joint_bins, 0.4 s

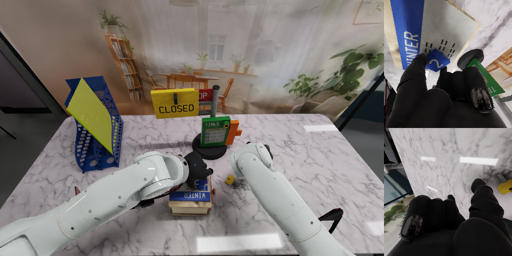R joints -78 -68 63 -103 -107 13 79, 431 -284 106, -8 -8 -99, -81 58 2, 60, tips 0 -100 206, 8 -177 204, -3 -121 122, 12 -123 89, 27 -118 103. L joints 61 -59 -32 -113 64 -6 -47, 370 -28 129, -14 -17 -98, 87 -50 -4, 47, tips -25 105 221, -25 162 203, -22 118 121, -8 119 114, 8 117 107. Camera 90 -12 704, 68 0 -73, 0 -100 0

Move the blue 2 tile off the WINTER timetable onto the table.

120 129 129 124 131 133 118 162 128 128 128 128 128 128 128 128 128 128 128 128 128 128 128 124 142 115 109 110 126 114 0 128 128 128 128 128 128 128 128 128 128 128 128 128 128 128
